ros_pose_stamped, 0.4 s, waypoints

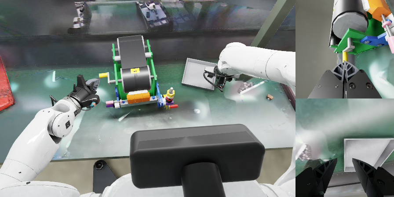R 581 -319 69, 34 -10 -93, 31 95 1, 44. L 512 228 176, 85 -42 -33, -37 -3 -93, 0. Camera 11 48 872, 50 -3 -87, -5 -100 0
right_pose: {position: {x: 0.5810, y: -0.3188, z: 0.0691}, orientation: {x: 0.156, y: 0.971, z: -0.024, w: 0.180}}
right_gripper: {position: 0.0435}
left_pose: {position: {x: 0.5117, y: 0.2280, z: 0.1762}, orientation: {x: -0.497, y: 0.646, z: -0.520, w: 0.257}}
left_gripper: {position: 0.0000}

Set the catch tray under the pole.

right_pose: {position: {x: 0.5734, y: -0.3155, z: 0.0522}, orientation: {x: 0.156, y: 0.972, z: -0.024, w: 0.176}}
right_gripper: {position: 0.0267}
left_pose: {position: {x: 0.5117, y: 0.2280, z: 0.1762}, orientation: {x: -0.497, y: 0.646, z: -0.520, w: 0.256}}
